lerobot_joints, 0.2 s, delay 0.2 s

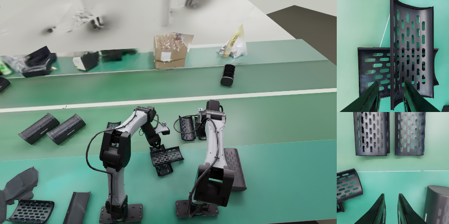R joints -15 83 77 -65 -5 -14, 306 -249 192, 32 0 -95, -1 -100 0, 18. L joints -20 118 94 -74 23 50, 312 -4 86, -27 -32 -91, -87 -31 37, 31. Camera -119 -62 896, 64 -2 -77, -6 -100 -3
{"right_j1.pos": -15.1, "right_j2.pos": 83.2, "right_j3.pos": 76.6, "right_j4.pos": -65.4, "right_j5.pos": -5.2, "right_j6.pos": -14.3, "right_grip.pos": 18, "left_j1.pos": -19.9, "left_j2.pos": 118.4, "left_j3.pos": 93.7, "left_j4.pos": -74.4, "left_j5.pos": 23.0, "left_j6.pos": 49.6, "left_grip.pos": 31}

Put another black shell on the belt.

{"right_j1.pos": -15.1, "right_j2.pos": 83.2, "right_j3.pos": 76.6, "right_j4.pos": -65.4, "right_j5.pos": -5.2, "right_j6.pos": -14.3, "right_grip.pos": 18, "left_j1.pos": -21.9, "left_j2.pos": 118.0, "left_j3.pos": 87.3, "left_j4.pos": -66.4, "left_j5.pos": 23.3, "left_j6.pos": 47.8, "left_grip.pos": 33}
